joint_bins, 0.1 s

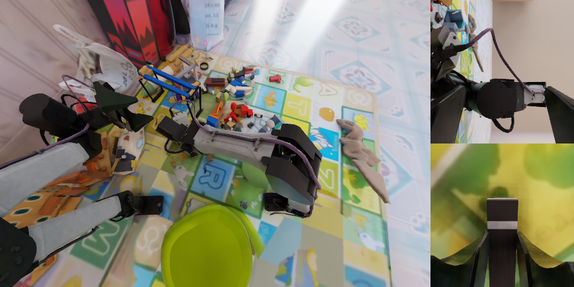R joints 62 126 94 -31 18 34, 262 115 29, 47 24 -85, 41 -91 -3, 30. L joints 18 78 32 47 78 -91, 294 224 249, 50 -86 0, 1 0 100, 86. Camera 62 7 571, 34 -3 -94, -2 -100 2

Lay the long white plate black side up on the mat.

128 128 129 128 128 128 0 128 128 128 128 128 128 254
